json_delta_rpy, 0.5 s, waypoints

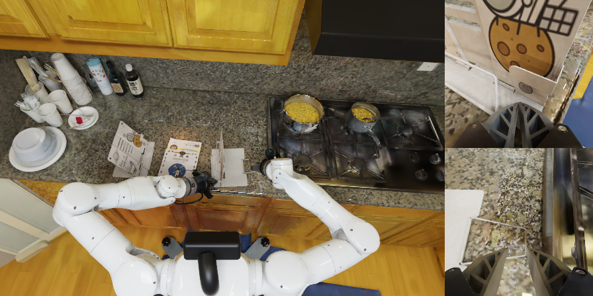R 506 -218 51, 55 7 -83, 9 -100 -3, 21. L 434 5 11, 41 -65 -64, -85 -52 -2, 0. Camera -90 -17 1146, 53 -1 -85, 1 -100 1

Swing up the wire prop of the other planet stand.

{"right": {"position": {"x": 8.1, "y": -11.9, "z": -8.0}, "rotation": {"roll": -0.2, "pitch": 0.1, "yaw": -0.1}, "grip": 0.28}, "left": {"position": {"x": -5.8, "y": 3.4, "z": -7.3}, "rotation": {"roll": 1.4, "pitch": 1.9, "yaw": -0.1}}}
